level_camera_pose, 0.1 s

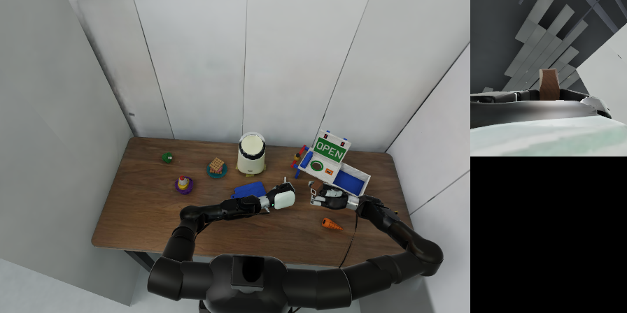R 285 857 447, -51 -82 -24, -70 24 67, 23, tips -42 134 169, -41 182 164, -32 123 100, -54 126 97, -74 129 93. L 217 1118 597, 12 53 84, 99 -2 -13, 33, tips 11 126 179, 13 182 175, 16 127 110, 35 129 106, 53 131 102. Camera 1165, 0 82 57, 100 0 0
R571714362449418476430524567023t500500500i500500500m500500500r500500500l500500500 L554779399512553584599498487033t500500500i500500500m500500500r500500500l500500500

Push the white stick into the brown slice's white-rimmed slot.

R571714362449418476430524567000 L556781398513552584599499486034
